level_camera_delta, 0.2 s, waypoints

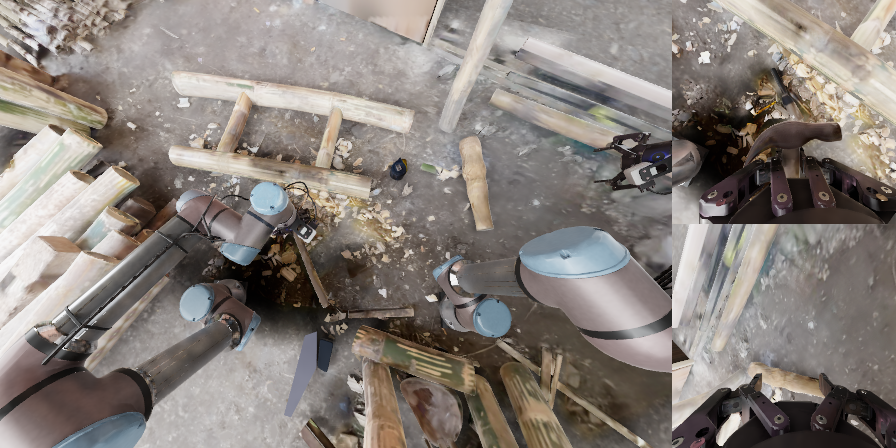R 786 644 346, -16 94 32, 7 33 -94, 88. L -160 778 184, 0 100 -1, 91 0 41, 28. Camera 969, -2 97 25, 100 2 0

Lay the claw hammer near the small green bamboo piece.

R500500500 L530483528500490500472
